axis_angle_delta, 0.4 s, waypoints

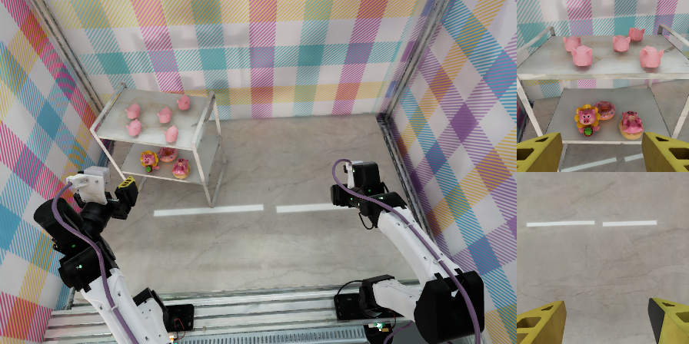R 307 -274 150, 63 0 -78, 1 -100 0, 57. L 253 335 363, 96 -20 -18, -21 -98 -1, 52. Camera -161 28 977, 56 -3 -83, -6 -100 0

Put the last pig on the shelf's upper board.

right position: 0.0 0.0 0.0; rotation: -0.59 0.44 0.68 0.1; gripper: 5.8
left position: 0.2 -0.1 -0.6; rotation: -0.39 0.42 -0.82 1.5; gripper: 5.2
